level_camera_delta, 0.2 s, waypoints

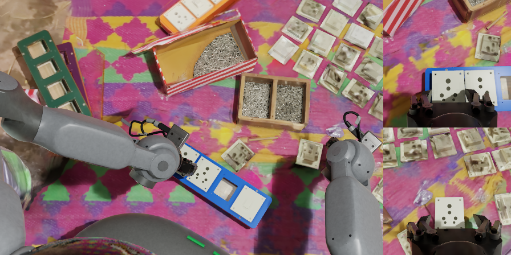R 420 1249 318, 30 91 28, 70 0 -72, 83. L -28 1231 304, 15 96 23, 83 0 -56, 64. Camera 1304, 0 95 31, 100 0 0

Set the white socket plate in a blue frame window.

R500500500500500500499 L500503501500500500474
